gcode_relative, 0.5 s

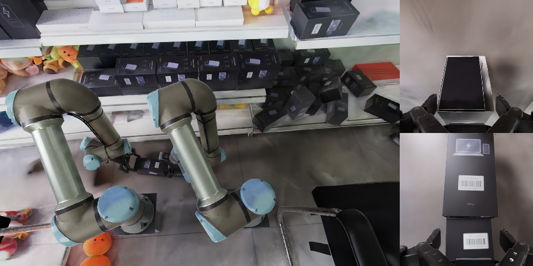R 294 129 76, 5 31 -95, 99 -14 1, 88. L 325 318 85, -11 -70 -71, 99 -16 0, 87. Camera -156 -36 1267, 49 -2 -87, -5 -100 -1

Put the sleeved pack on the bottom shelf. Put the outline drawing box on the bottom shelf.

T1 G91 G1 X-3.6 Y-22.9 Z-0.1 A4.2 B-0.7 C-0.6 S87.5
T2 G91 G1 X-1.6 Y-10.6 Z-0.3 A0.0 B0.0 C0.0 S87.1
